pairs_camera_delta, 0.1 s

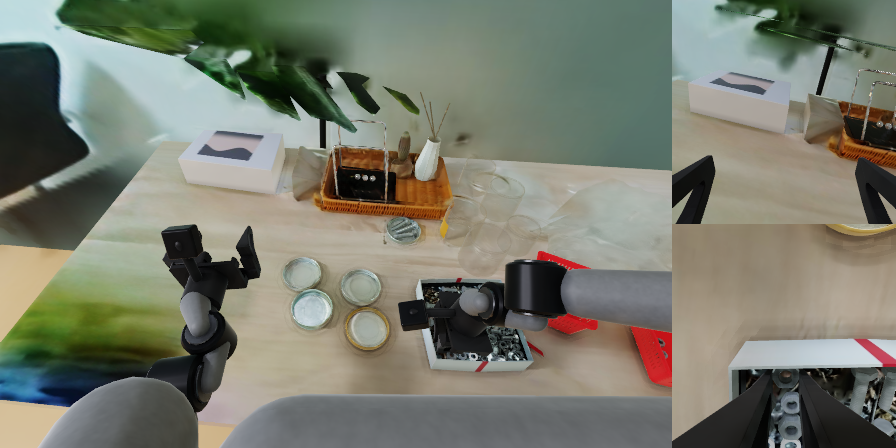R 190 216 597, -19 69 70, 0 -71 70, 16. L -194 20 572, 0 -72 70, 99 -9 -10, 89. Base. Camera 614, 1 -69 -72

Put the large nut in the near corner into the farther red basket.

R: position x=+0 y=-7 z=-6 rotation rx=+0.5 ry=-0.2 rz=+0.1 grip=-8 | L: position x=+0 y=+0 z=+0 rotation rx=+0.0 ry=+0.0 rz=+0.0 grip=-1
